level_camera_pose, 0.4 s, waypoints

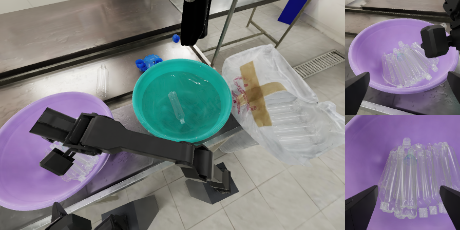R -326 439 134, -72 68 14, 37 21 91, 70. L -276 342 -62, -57 44 69, 77 1 63, 86. Camera 716, 0 88 48, 100 0 0
R418610284428568514537521591070 L431586234443544569577501563086

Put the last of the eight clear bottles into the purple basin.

R426599282426566514536521591070
